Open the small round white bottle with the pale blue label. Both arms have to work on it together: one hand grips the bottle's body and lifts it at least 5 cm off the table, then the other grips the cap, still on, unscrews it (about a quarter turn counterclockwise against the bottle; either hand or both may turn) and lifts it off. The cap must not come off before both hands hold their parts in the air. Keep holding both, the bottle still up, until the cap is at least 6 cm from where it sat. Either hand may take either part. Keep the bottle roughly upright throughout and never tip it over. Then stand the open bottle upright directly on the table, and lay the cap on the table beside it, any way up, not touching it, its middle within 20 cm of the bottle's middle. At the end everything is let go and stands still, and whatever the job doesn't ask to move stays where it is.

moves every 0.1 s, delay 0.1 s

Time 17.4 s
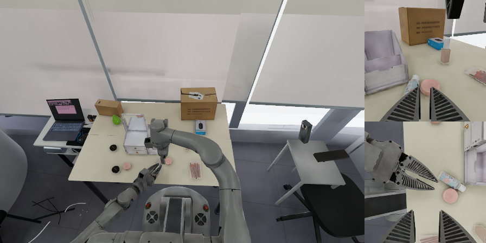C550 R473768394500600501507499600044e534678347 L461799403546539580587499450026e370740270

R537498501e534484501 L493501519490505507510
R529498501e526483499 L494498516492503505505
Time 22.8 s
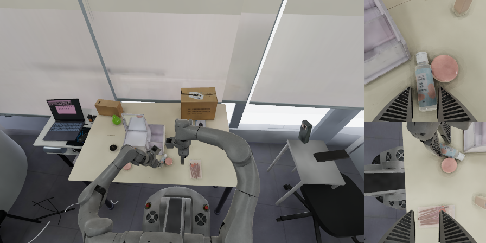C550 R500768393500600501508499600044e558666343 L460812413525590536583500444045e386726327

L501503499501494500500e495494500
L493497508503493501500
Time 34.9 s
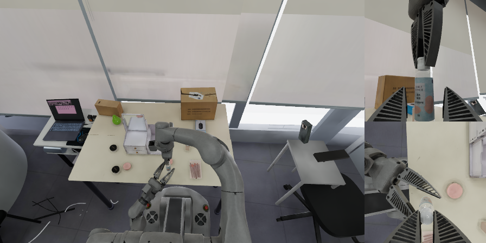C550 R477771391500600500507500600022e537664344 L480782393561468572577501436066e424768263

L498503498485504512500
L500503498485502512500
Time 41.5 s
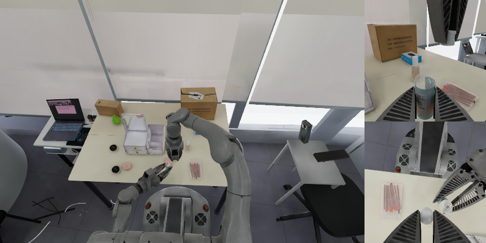C550 R492762391499600499400499492022e550657342 L480785394564531571574500433032e411764250

R522526505
R519530503
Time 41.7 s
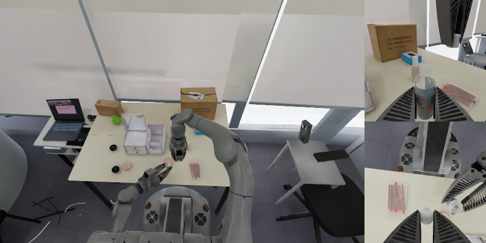C550 R495765392499600500400499492022e553657341 L480785394564531571574500433032e411764250

R514533501 L500506500
R510536501 L500512500
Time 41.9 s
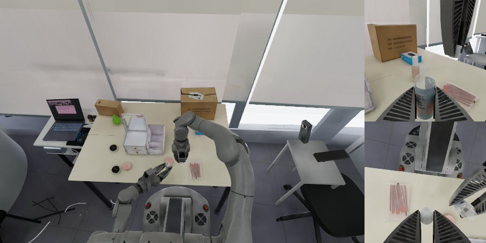C550 R499773393499600500400499492022e555660342 L480786394564531571574500433032e411764250

R509536500 L500513500
R507537500e506525506 L501515499
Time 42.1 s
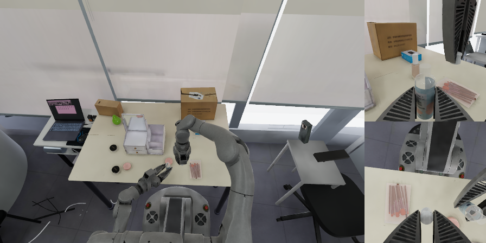C550 R500778393499600500400499492022e555663343 L480788394564531571574500433032e411764249

R506538500e505529507 L501518499
R505538499 L501517499
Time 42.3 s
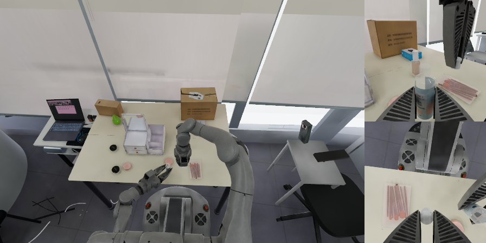C550 R501784393499600500400499492022e556667344 L479792394563531571575500433032e411764249

R503538499 L502517499
R502537501 L502517500
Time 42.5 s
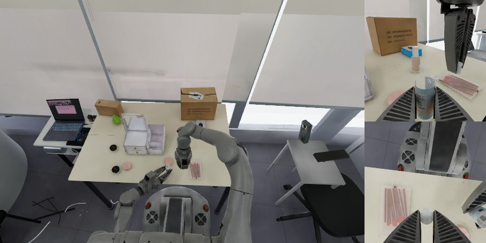C550 R501792393499600499400499492022e557672345 L479796394563531571575501433032e411764249

R504535500 L502516500
R503523500 L503508500
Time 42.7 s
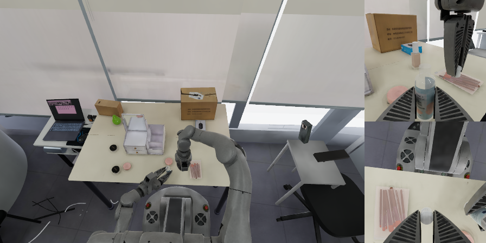C550 R501800393499600499400499492022e556676346 L479801394563532571575500433032e411764249

R502519501 L503504501
R502519502 L503504501
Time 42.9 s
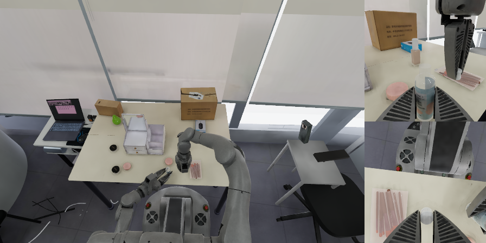C550 R501802392499600499400499492022e556678346 L479802394563532571575500433032e411764249

R503520501 L503504501e495500503
R503517501e501516501 L503502501e495500503
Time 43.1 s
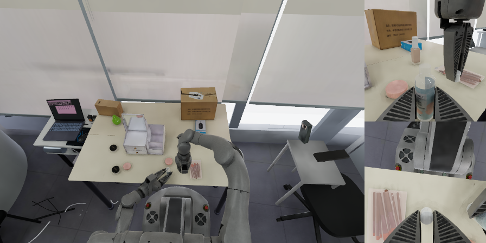C550 R501806392499600499400499492022e555681346 L479804394563532571575500433032e411764249

R503514501e502515501 L502502501
R504511501 L502500501
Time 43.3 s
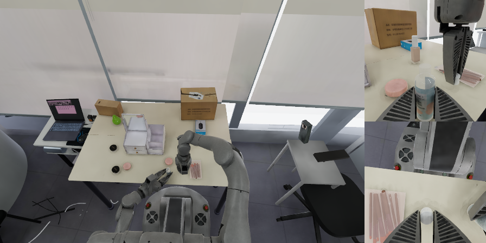C550 R501808392499600499400499492022e555683347 L479805394563532571575500433032e410763250

R503508502 L502500501
R502507503 L502499501
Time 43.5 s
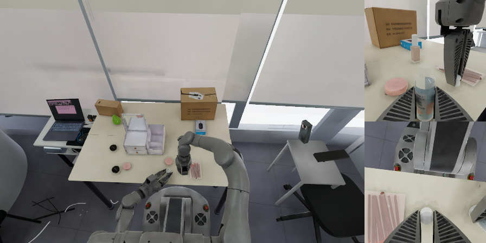C550 R502810392499600499400499492022e556685347 L479806394563532571575500433032e410763250

R502507503 L502499501
R501508502 L503499501
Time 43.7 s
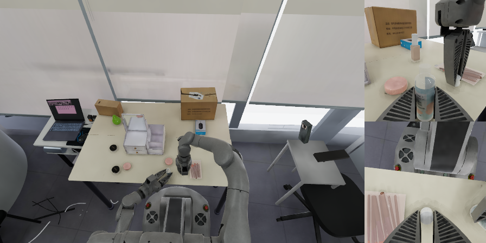C550 R502811392499600499400499492022e556685347 L479807394563532571575500433032e410764250

R501508502 L503499501
R502507502 L502500501
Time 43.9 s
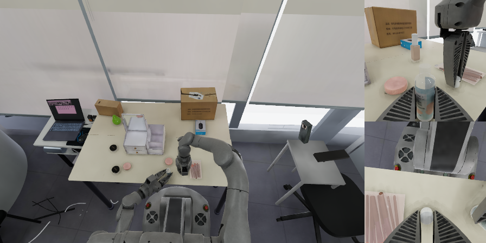C550 R502812392499600499400499492022e555686347 L479807394563531571575500433032e410764250

R502505502
R502503502
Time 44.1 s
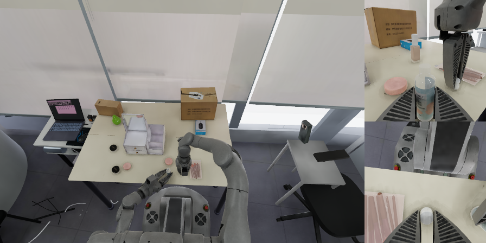C550 R502813392499600499400499492022e555687347 L479807394563531571574500433032e410764250

R502502502
R502502502
R502502501
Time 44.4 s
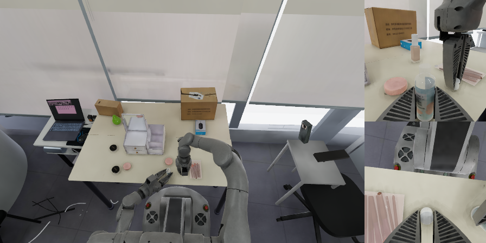C550 R502813393499600499400499492022e555687347 L479807394563531571575500433032e410764250

hold
hold
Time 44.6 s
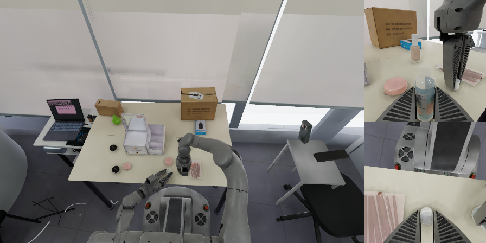C550 R502813393499600499400499492022e555687347 L479807394563531571575500433032e410764250

hold
R500500500500500500524 L501500499500501500529
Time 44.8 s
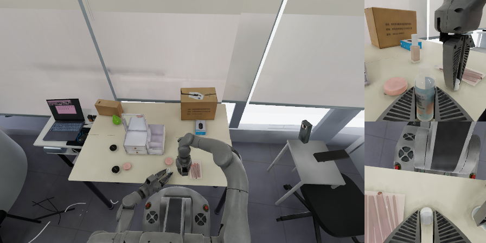C550 R502813393499600499400499492022e555687347 L480807394563531571575500433032e410764250

R500500500500500500524 L501500499500500500529
R500500500500500500513 L501498500500500500517
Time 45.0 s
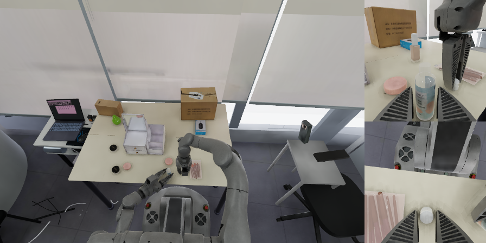C550 R502813393499600499400499492037e555687347 L480807394564531571574500433050e410764250

hold
hold
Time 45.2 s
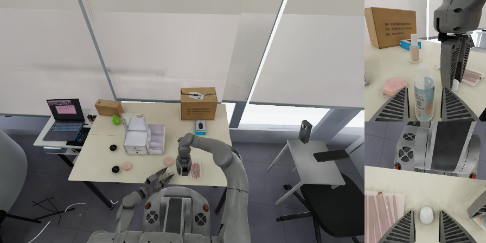C550 R502813393499600499400499492044e555687347 L480807394564531571574500433059e410764250

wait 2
R500491500 L493497492
R500481500 L487493485
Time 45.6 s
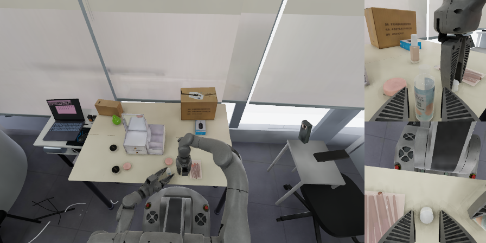C550 R502813393499600499400499492044e555686347 L479806393563531571575501433059e409763249

R499466500 L482486476
R498457500 L479480471
